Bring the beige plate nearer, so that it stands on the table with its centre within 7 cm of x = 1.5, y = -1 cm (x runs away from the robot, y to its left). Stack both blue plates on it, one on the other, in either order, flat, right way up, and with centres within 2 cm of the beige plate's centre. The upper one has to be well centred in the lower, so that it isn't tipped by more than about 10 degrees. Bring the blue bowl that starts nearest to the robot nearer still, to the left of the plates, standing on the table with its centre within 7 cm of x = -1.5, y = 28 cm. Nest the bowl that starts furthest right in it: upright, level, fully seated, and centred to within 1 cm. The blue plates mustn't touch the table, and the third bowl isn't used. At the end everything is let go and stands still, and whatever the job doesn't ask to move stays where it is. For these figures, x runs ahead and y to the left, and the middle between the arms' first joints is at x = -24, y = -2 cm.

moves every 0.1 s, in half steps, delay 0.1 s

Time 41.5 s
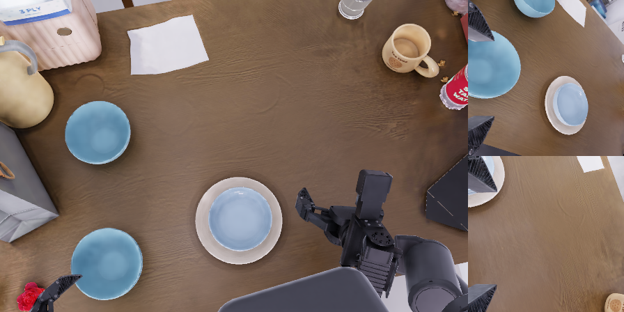C576 R551747295488579559598519494108e621698202 L444736246542571556564520426098e436650137

L498500498500500500506
hold
hold
hold
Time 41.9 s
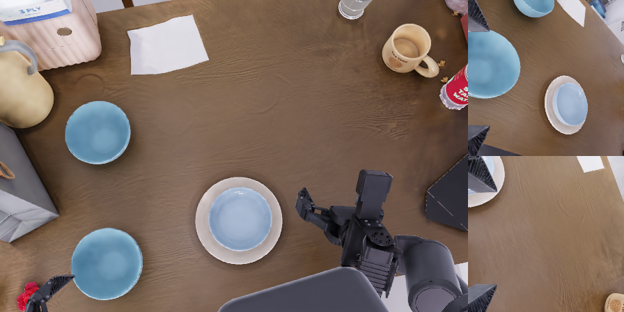C576 R551747295488579559598519494108e621698202 L444736246542571556564520426109e436650137

hold
hold
hold
hold
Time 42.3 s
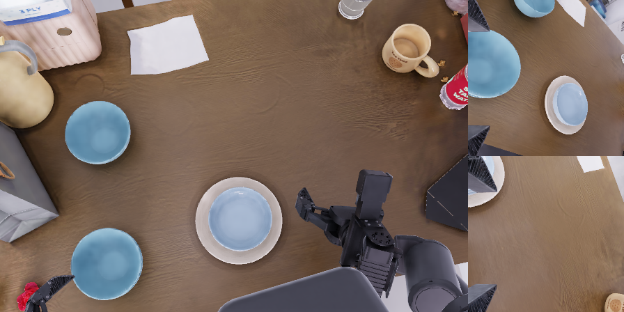C576 R551747295488579559598519494108e621698202 L444736246542571556564520426109e436650137

hold
hold
hold
hold
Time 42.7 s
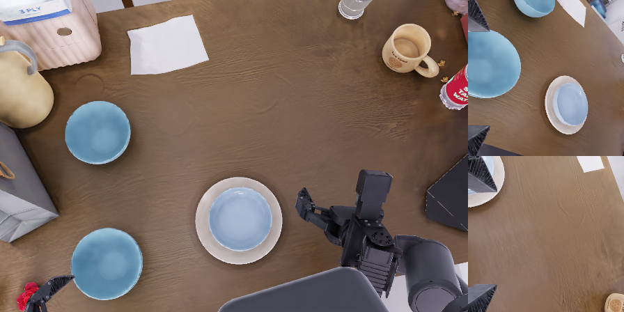C576 R551747295488579559598519494108e621698202 L444736246542571556564520426109e436650137

hold
hold
hold
hold
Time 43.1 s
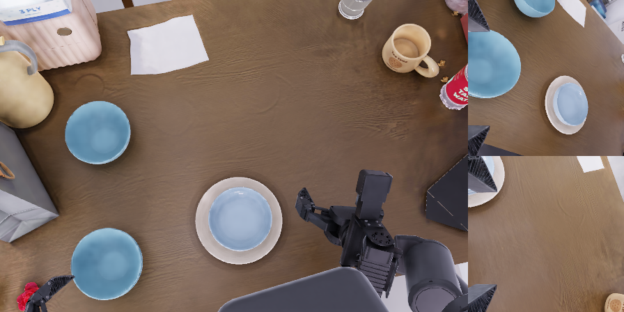C576 R551747295488579559598519494108e621698202 L444736246542571556564520426109e436650137

done
